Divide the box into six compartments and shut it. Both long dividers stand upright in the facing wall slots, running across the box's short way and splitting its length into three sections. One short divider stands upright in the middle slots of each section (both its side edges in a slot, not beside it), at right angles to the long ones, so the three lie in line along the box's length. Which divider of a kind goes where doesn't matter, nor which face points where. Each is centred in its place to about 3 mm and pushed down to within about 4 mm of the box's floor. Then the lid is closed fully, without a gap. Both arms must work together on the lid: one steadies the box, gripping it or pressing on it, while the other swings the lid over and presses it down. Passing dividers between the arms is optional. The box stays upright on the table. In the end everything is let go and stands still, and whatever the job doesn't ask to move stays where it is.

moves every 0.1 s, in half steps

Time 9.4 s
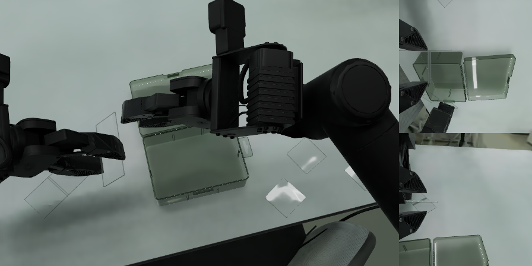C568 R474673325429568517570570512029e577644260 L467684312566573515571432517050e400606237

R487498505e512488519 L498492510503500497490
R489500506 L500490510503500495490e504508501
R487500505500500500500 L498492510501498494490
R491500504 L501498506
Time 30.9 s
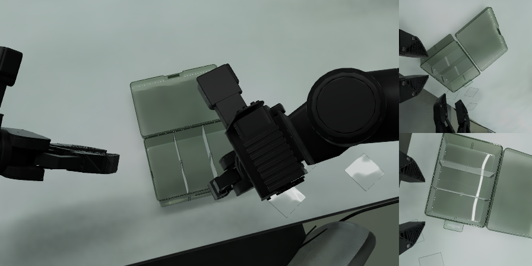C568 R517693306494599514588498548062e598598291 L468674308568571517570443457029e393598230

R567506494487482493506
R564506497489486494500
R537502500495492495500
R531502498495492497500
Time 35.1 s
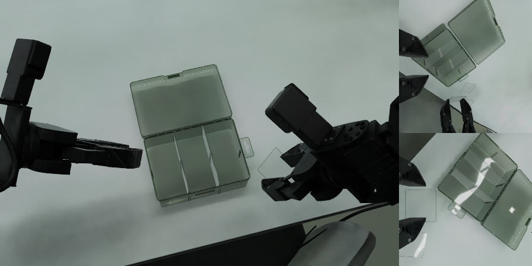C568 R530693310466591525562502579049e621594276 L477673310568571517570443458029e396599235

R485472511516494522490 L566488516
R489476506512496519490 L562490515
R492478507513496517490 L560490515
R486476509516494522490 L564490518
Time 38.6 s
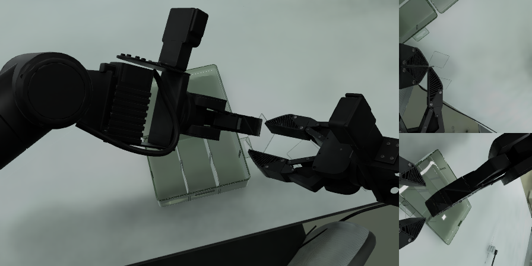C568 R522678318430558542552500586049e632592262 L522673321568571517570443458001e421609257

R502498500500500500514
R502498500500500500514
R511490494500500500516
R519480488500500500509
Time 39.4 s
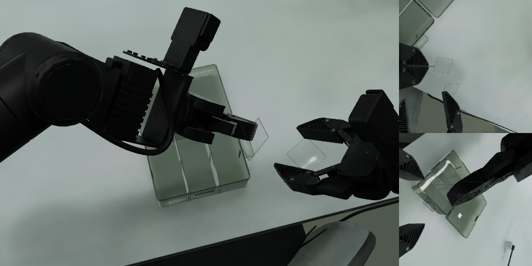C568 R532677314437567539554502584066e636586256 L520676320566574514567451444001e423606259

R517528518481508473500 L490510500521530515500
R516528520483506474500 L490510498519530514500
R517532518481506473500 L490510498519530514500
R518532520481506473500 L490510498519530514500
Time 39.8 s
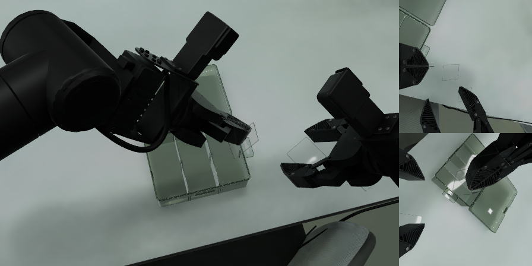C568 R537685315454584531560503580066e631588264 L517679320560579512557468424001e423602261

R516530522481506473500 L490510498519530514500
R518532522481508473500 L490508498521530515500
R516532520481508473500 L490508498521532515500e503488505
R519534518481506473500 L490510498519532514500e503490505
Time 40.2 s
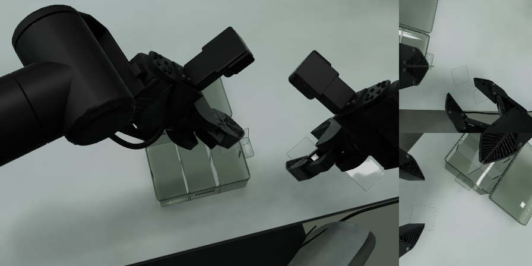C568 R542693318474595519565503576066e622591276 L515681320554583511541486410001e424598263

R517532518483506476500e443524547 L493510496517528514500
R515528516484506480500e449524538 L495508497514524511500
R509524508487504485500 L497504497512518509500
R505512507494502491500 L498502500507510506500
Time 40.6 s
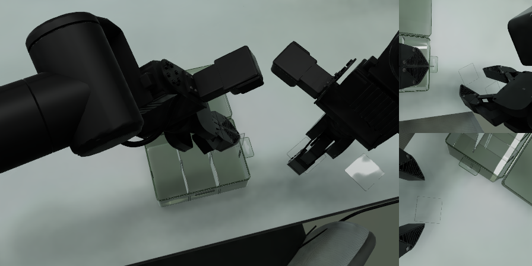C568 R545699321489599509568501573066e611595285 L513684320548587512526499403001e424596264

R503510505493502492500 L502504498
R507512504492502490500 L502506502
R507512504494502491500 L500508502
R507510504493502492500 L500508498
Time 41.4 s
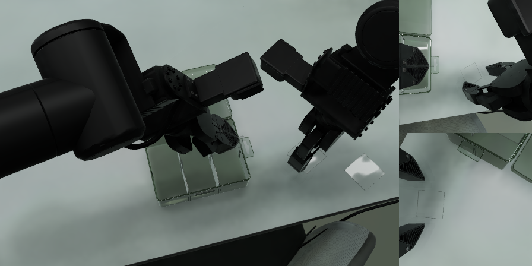C568 R547704322500600501570499571066e602597290 L513687320548587512525500403001e425597264

hold
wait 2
R500522498498508500500 L502500500
R500540498498512500500 L502502502
R501546494498512500500
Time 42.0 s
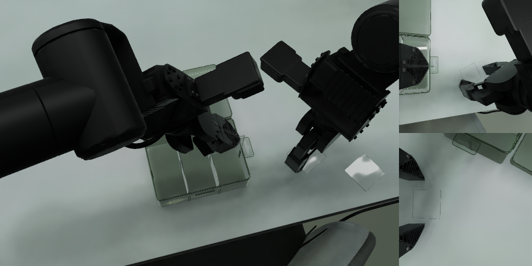C568 R547708322500600500574500568066e601599290 L513687320548587512525500403001e425597264

R501536494500510500500 L498502502
R501528496 L498504502500502498500
R501524496 L497506503
R498514498500500500470 L495510503
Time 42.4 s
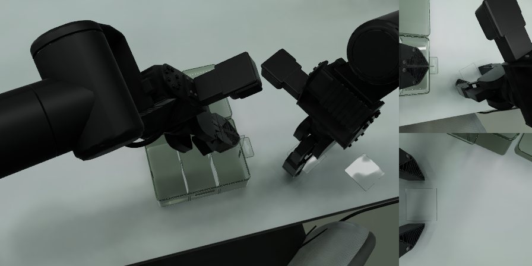C568 R547713322500600500576500565063e600601289 L513687321549586512524500403001e425597264

R498506498500500500470 L498512502
R498502500500500500477 L500514500
R504504501500500500488 L500516498
R504502501500500500488 L498516498
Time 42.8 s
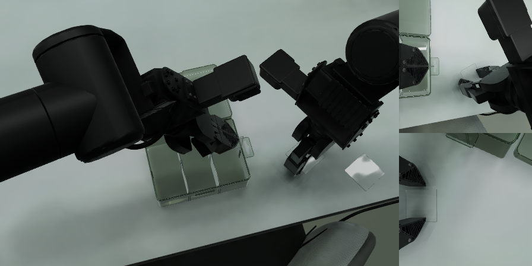C568 R547713322499600500576500565049e599602289 L513690321549586512524500403001e426599264

R504504501500502498488 L498516498
R504504499 L498512498
R504504499 L497510497
R502504498 L495510495
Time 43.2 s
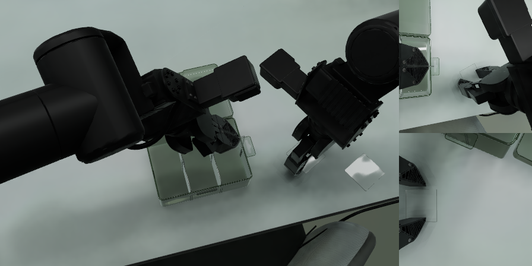C568 R547713322500600500576500565049e599602289 L513690321550586512524500403001e426599264

R502504498 L495510495
R502504498 L495510495
R502504498 L495510495
R502504498 L495510495
R502504498 L495510495
R502504498 L495510495
R502504498 L495510495
R502504498 L495510495
R502504498 L495510495
R502504498 L495510495
R502504498 L495490495
R502504498 L495470495
R502504498 L505460497
R502504498 L514460501502496500500
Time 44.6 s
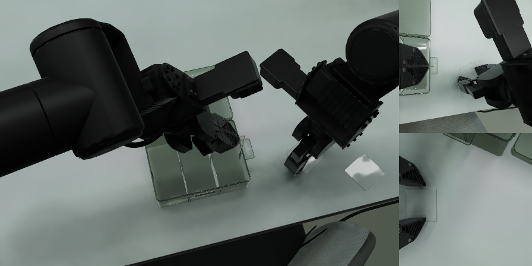C568 R547713322500600500576500565049e599602289 L513686320549587511524499403001e425597264

R502504498 L511484498
R502504498 L508502500
R502504498 L502512502
R502504498 L500516502
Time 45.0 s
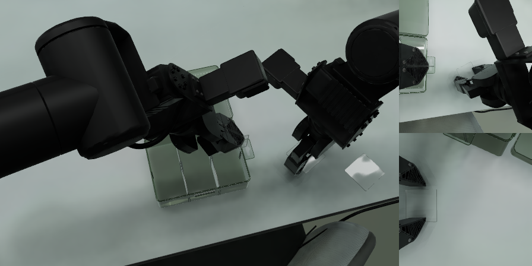C568 R547713322500600500576500565049e599602289 L515686320549587512525500403001e426597264

R502504498 L498510500
R502504498 L498504500
R502504498
R502504498
R502504498
R502504498
R502504498
R502504498
R502504498
R502504498
R502504498
R502504498
R502504498
R502504498
R502504498 L498502500500502500500
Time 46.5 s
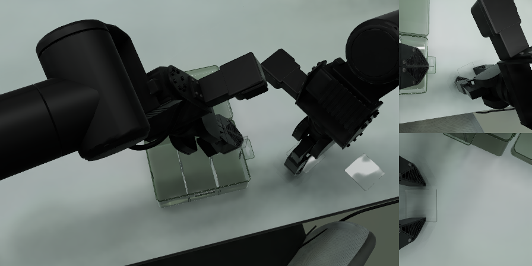C568 R547713322500600500576500565049e599602289 L515687320549587512525500403001e426597264

R502504498 L494504501500504500500
R502504498 L490506500500504500500
R502504498 L487504503500504500500
R502504498 L494508501
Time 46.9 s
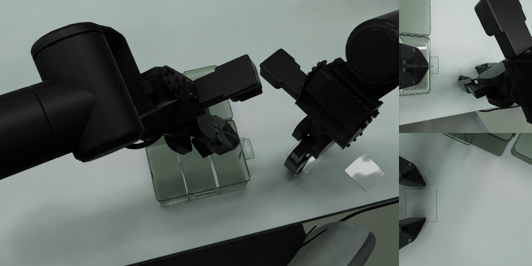C568 R547713322500600500576500565049e599602289 L513688320549587511522500403001e425597264

R502504498 L498510502
R502504498 L500514500
R502504498 L500514498
R502504498 L500516498
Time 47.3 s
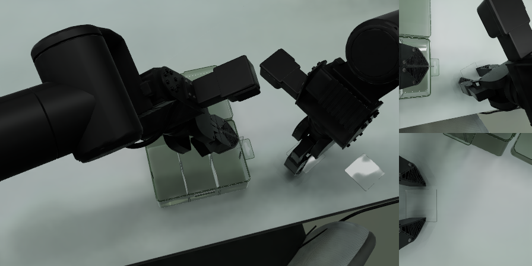C568 R547713322500600500576500565049e599602289 L513689321549586511522500403001e425598264

R502504498 L499520496
R502504498 L499516494
R502504498 L501506496
R502504498
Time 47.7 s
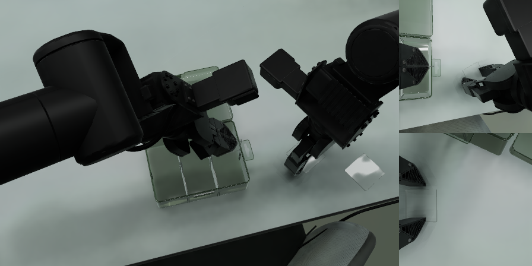C568 R547713322500600500576500565049e599602289 L512692320549587511522500403001e426599263

R502504498
R502504498
R502504498
R502504498
R502504498
R502504498
R502504498
R502504498
R502504498
R502504498
R502504498 L502486500
R502504498 L502472500
R502504498 L502460502
R502504498 L499456506
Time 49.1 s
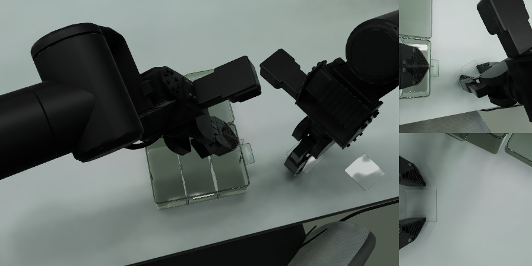C568 R547713322500600500576500565049e599602289 L513687319549587510522499402001e425597264

R502504498 L504468499
R502504498 L508480493
R502504498 L508490491
R502504498 L502498498
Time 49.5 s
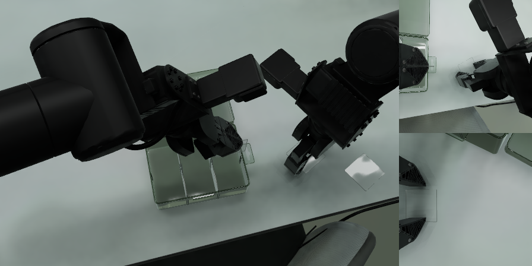C568 R547713322500600500576500565049e599602289 L514684318549587510522499402001e424596264

R502504498 L502506502
R502504498 L499512504
R502504498 L499516504
R502504498 L498510502
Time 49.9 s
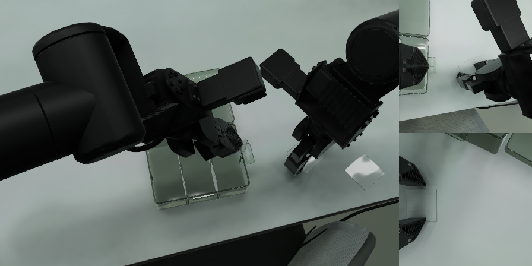C568 R547713322500600500576500565049e599602289 L514687318549587510522499402001e425597264

R502504498
R502504498
R502504498
R502504498
R502504498
R502504498
R502504498
R502504498
R502504498
R502504498
R502504498
R502504498
R502504498
R502504498 L498500500
R502504498 L496502499502502500500
R502504498 L494504501
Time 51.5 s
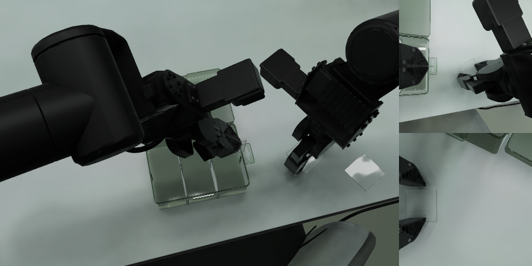C568 R547713322500600500576500565049e599602289 L514687318549586511522500402001e424597263

R502504498 L494506499
R502504498 L497508497
R502504498 L497512497
R502504498 L497516497
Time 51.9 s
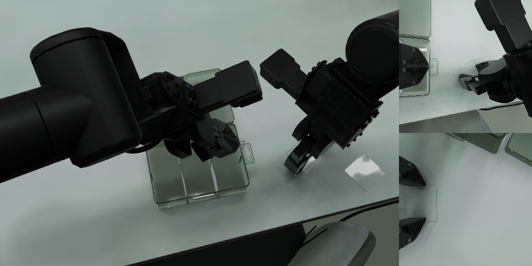C568 R547713322500600500576500565049e599602289 L513688319549586512521501402001e424597263

R502504498 L497518495
R502504498 L499518496
R502504498 L499520496
R502504498 L497518495
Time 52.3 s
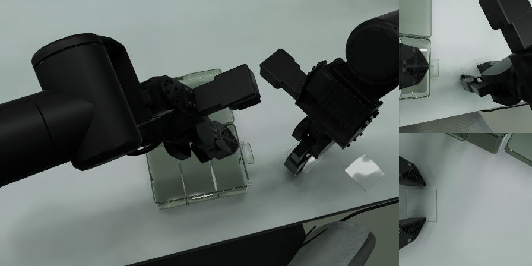C568 R547713322500600500576500565049e599602289 L513690319549586512521501402001e424599263

R502504498 L497510495
R502504498 L497510493
R502504498 L497510493
R502504498 L497510493
R502504498 L497510493
R502504498 L497510493
R502504498 L497510493
R502504498 L497510493
R502504498 L497510493
R502504498 L497510493
R502504498 L497510493
R502504498 L497510493
R502504498 L497510493
R502504498 L497506495
R502504498 L499502496498502502500
R502504498 L499500496
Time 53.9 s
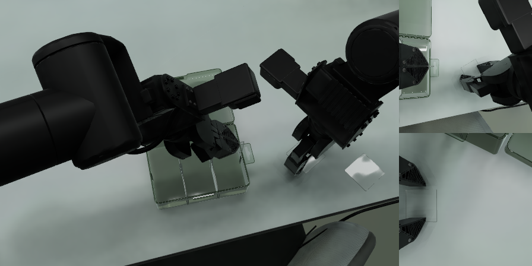C568 R547713322500600500576500565049e599602289 L513690319549586511521501402001e425599263

R502504498 L499500494
R502504498 L497500493
R502504498 L495500493
R502504498 L495504495
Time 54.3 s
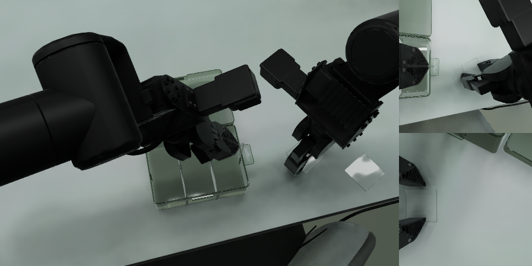C568 R547713322500600500576500565049e599602289 L513690318549586511520500402001e424598263

R502504498 L496506499
R502504498 L498510500
R502504498 L498514500
R502504498 L498512498
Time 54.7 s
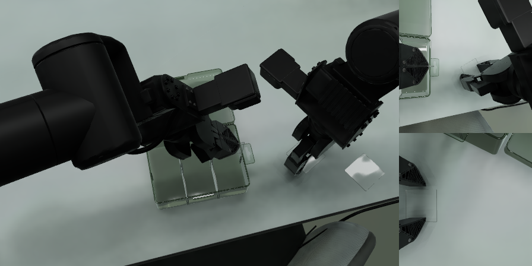C568 R547713322500600500576500565049e599602289 L513690319550586511520501402001e425599263

R502504498 L497512495
R502504498 L495512495
R502504498 L495512495
R502504498 L495512495
R502504498 L495512495
R502504498 L495512495
R502504498 L495510495
R502504498 L495510493
R502504498 L495512493
R502504498 L495512495
R502504498 L493510494
R502504498 L493510492
R502504498 L497506495
R502504498 L499500496
R502504498 L499498496
R502504498 L499496494
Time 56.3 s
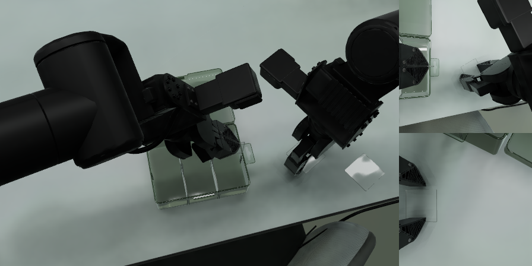C568 R547713322500600500576500565049e599602289 L513690319549586511520501402001e425598263

R502504498 L499498496
R502504498
R502504498
R502504498
R502504498
R502504498
R502504498
R502504498
R502504498
R502504498
R502504498
R502504498
R502504498
R502504498 L500498500
R502504498 L502498498
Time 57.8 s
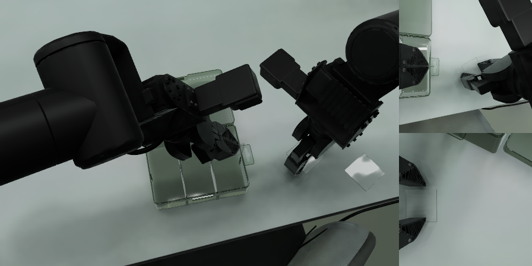C568 R547713322500600500576500565049e599602289 L513690318549587510520500402001e425598263

R502504498 L502498498
R502504498 L502498498
R502504498 L500498498
R502504498 L498500500
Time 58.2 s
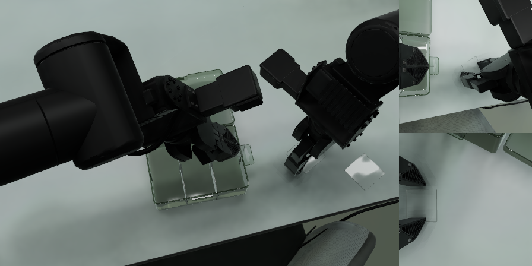C568 R547713322500600500576500565049e599602289 L513690318549587510520500402001e425598263

R502504498 L496500499
R502504498
R502504498
R502504498
R502504498
R502504498
R502504498
R502504498
R502504498
R502504498
R502504498
R502504498
R502504498
R502504498
R502504498
R502504498 L498500500
R502504498 L496500499500502500500
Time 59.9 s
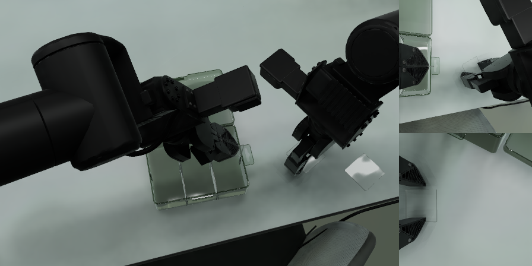C568 R547713322500600500576500565049e599602289 L513689318549587510520500402001e424598263

R502504498 L498504500
R502504498 L498506500
R502504498 L500510500
R502504498 L500514498
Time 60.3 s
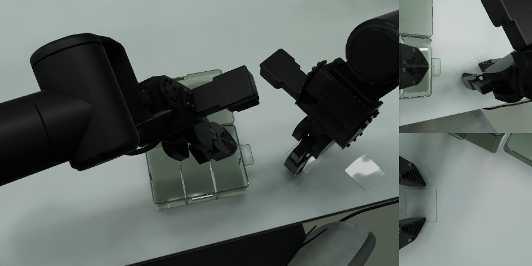C568 R547713322500600500576500565049e599602289 L512690318549587511520501402001e424598263

R502504498 L501512496
R502504498 L501506496
R502504498 L502502498
R502504498
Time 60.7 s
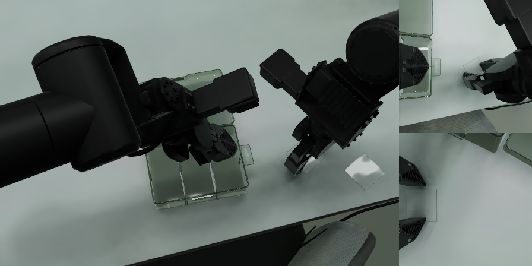C568 R547713322500600500576500565049e599602289 L512691318549587510520501402001e424599263

R502504498
R502504498
R502504498
R502504498
R502504498
R502504498
R502504498
R502504498
R502504498
R502504498500500500504 L500510500500500500504
R502504498 L502520500
R502504498 L500528498500502500500
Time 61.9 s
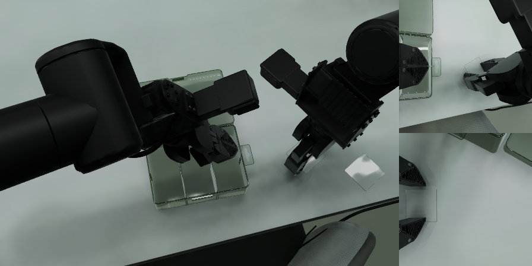C568 R547713322500600500576500565049e599602289 L513694318549587510519500402001e425600263

R502502498 L500530498
R502502498 L500536500
R502504498 L500540500
R502504498 L498530498
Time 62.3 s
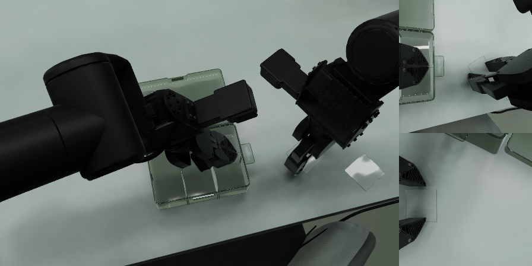C568 R547713322500600500576500565049e600602289 L513700318549587510519500402001e427603263

R502502498 L498516498
R502502498 L500504500500500500514
R502502498 L500500500500500500511
R502502498 L500476500500500502511
